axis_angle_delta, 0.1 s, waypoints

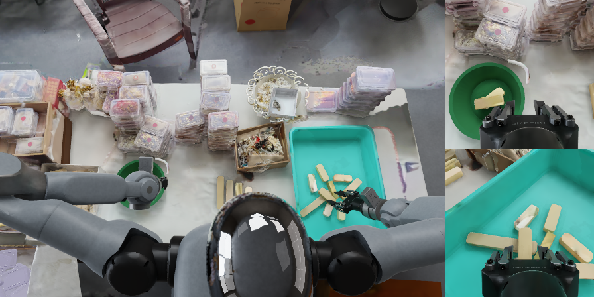R 255 -401 69, 38 37 -85, 69 -72 0, 44. L 291 268 171, 34 0 -94, 0 -100 0, 35. Camera -19 49 1329, 35 -1 -94, 0 -100 1

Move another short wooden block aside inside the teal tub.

right position: 0.8 0.6 -1.8; rotation: 0.33 -0.27 -0.90 1.2; gripper: 4.5
left position: 0.0 -0.1 0.0; rotation: 0.49 0.83 0.25 0.7; gripper: 3.4
